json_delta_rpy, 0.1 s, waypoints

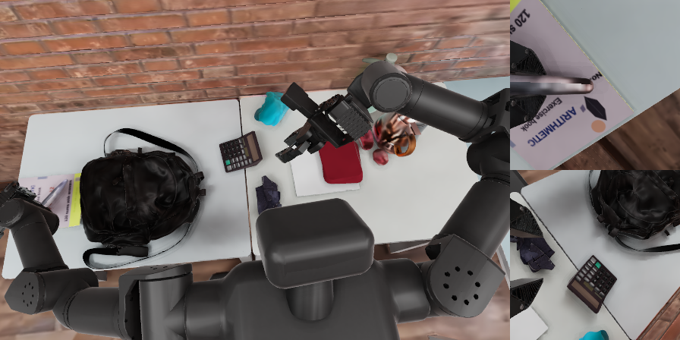R 379 -37 292, 13 45 -89, 80 -57 -17, 49. L 346 768 37, 20 24 -95, 59 74 31, 23. Camera 22 79 1102, 35 -3 -94, -9 -100 0

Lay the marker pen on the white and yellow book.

{"right": {"position": {"x": 0.5, "y": 0.3, "z": -0.1}, "rotation": {"roll": -0.1, "pitch": -0.1, "yaw": -0.5}, "grip": 0.47}, "left": {"position": {"x": -1.8, "y": 2.2, "z": -10.0}, "rotation": {"roll": -0.2, "pitch": 0.2, "yaw": 0.1}, "grip": 0.00}}
